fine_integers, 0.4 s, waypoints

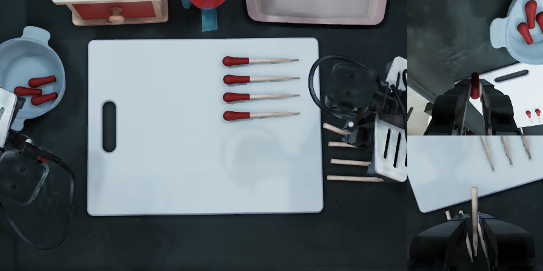R -87 -225 75, -9 30 -95, 94 -30 -19, 5. L -111 221 86, -16 -32 -93, 90 -43 -1, 8. Camera -129 -5 714, 7 -2 -100, -2 -100 2
-8735,-22519,7495,-23092,-16414,-1467,513,-11107,22139,8641,24685,15644,-4620,812

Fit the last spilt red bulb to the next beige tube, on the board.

-10544,-13178,12788,-23880,-8876,-994,0,-6764,15372,12185,15229,24140,-8107,0
